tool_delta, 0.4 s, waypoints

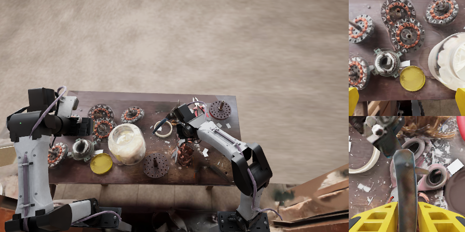R 61 885 449, -9 92 38, 99 5 12, 17. L -354 670 364, 1 89 46, 100 1 -4, 94. Camera 987, 1 85 52, 100 -1 0

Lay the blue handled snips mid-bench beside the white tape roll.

R507443535485502518483 L500500500
